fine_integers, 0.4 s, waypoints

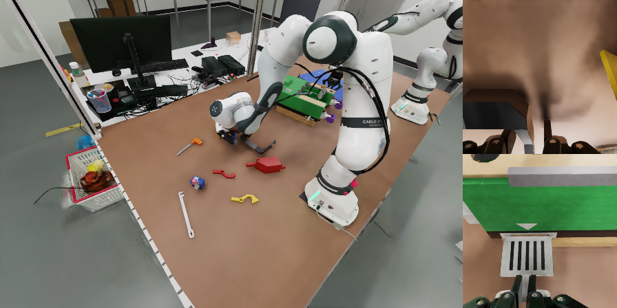R 399 -136 72, -14 56 -82, 97 24 0, 10. L 489 518 16, 4 -65 -76, 100 7 0, 32. Camera -50 1170 752, 47 -48 -74, -66 -75 7
39909,-13617,7214,-16088,-20556,-5102,993,48926,51804,1598,17388,18608,-6510,3189

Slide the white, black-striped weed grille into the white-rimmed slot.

40060,-13749,7214,-16129,-20569,-5051,0,48644,51785,1798,17346,18660,-6450,3212
